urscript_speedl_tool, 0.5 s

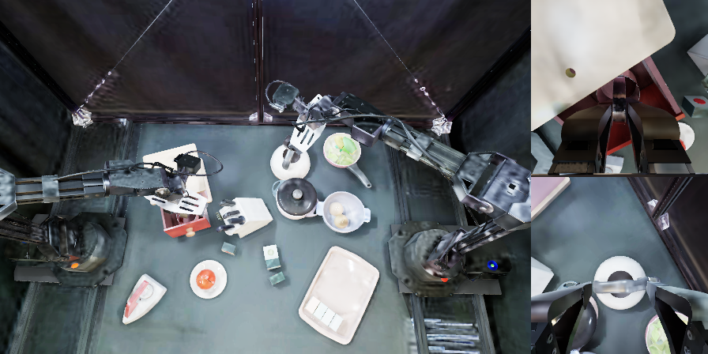R 73 738 419, -37 90 22, 49 -1 87, 60. L -216 837 239, 2 100 0, 95 -2 -30, 5. Camera 922, 0 93 38, 100 0 0

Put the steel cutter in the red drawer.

speedl(in_tool([0.000, 0.000, 0.000, 0.00, 0.00, 0.00]), a=5) # right
rq_move(0) # right
speedl(in_tool([0.000, 0.002, 0.000, 0.00, 0.00, 0.00]), a=5) # left
rq_move(255) # left
